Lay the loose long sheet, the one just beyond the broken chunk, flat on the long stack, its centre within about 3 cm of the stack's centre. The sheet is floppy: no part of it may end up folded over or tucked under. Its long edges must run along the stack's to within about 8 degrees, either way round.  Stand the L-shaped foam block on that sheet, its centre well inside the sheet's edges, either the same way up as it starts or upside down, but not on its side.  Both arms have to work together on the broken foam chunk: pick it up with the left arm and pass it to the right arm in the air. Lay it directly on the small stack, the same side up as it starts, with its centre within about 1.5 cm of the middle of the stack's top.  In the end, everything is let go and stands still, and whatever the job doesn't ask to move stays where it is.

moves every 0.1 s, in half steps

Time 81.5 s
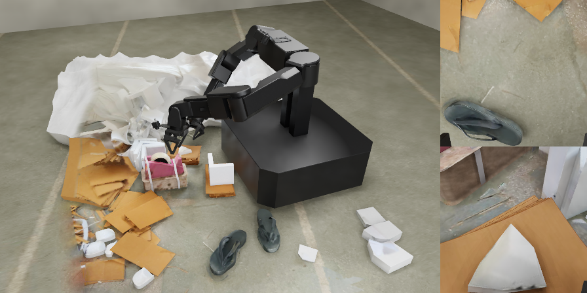C534 R456791708450552431419501559083e506705779 L455732588490598481525521595075e520653559

R518406507
R515434504
R512456505e517474527
R506480505e514490514
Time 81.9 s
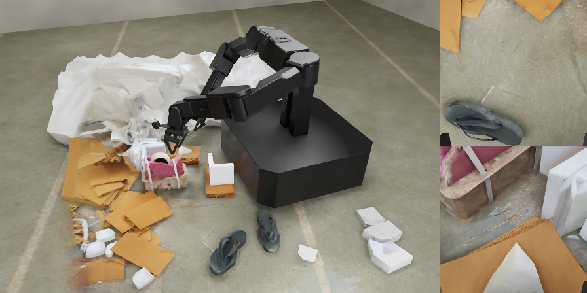C534 R458780708451551429419503558083e508697785 L455732588490598481525521595075e520653559

R505492507
R499496510
R499496510
R499496510
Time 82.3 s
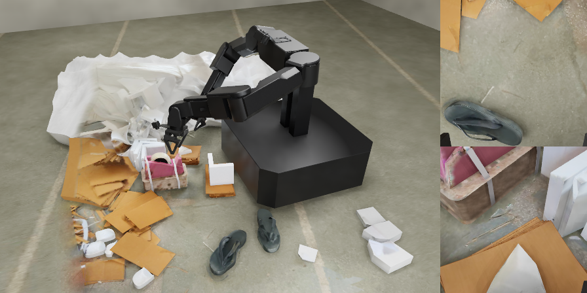C534 R458779708451551429419503558083e509697786 L455732588490598481525521595075e520653559

R501498508
R502500504
hold
hold
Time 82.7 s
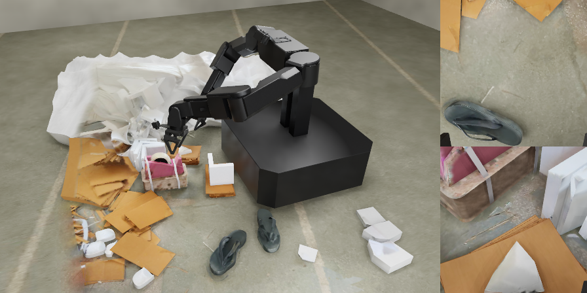C534 R458779709451551430419503559083e509696786 L455732588490598481525521595075e520653559

hold
hold
hold
hold
